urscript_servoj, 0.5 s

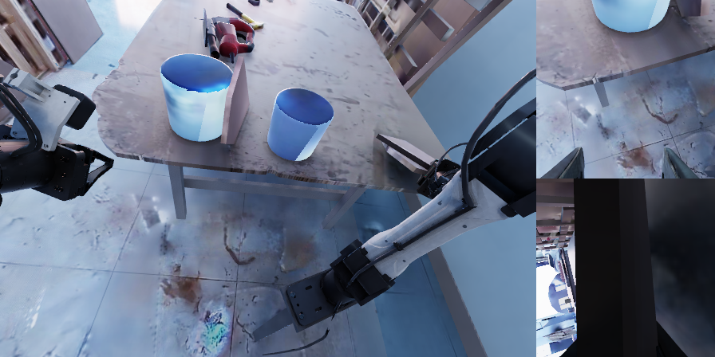R joints -78 97 36 34 -29 78, 167 -703 98, 64 -66 -40, -26 31 -91, 28. L joints -40 75 49 -14 -1 -1, 294 63 173, 59 -49 -64, -64 -77 0, 45. Camera -28 -34 507, 51 -39 -77, -37 -91 21
servoj([-1.3614, 1.7006, 0.6241, 0.6006, -0.5056, 1.3536]) # right
rq_move(181) # right
servoj([-0.7046, 1.3042, 0.8583, -0.2455, -0.0106, -0.0128]) # left
rq_move(138) # left

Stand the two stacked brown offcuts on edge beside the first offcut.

servoj([-1.2829, 1.3794, 0.8068, 0.0576, -0.3887, 1.2516]) # right
rq_move(255) # right
